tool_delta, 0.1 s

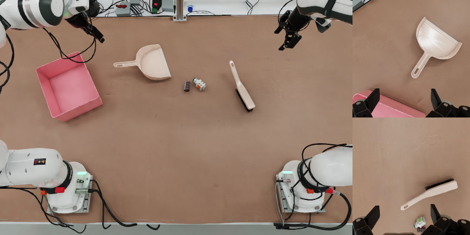R 439 750 643, -20 98 -1, 3 -1 -100, 89. L -367 751 675, 20 97 13, 78 -8 -62, 89. Camera 1036, -1 93 36, 100 1 0

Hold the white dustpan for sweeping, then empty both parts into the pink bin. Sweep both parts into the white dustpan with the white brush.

R480517525509495528500 L513517534496505516500
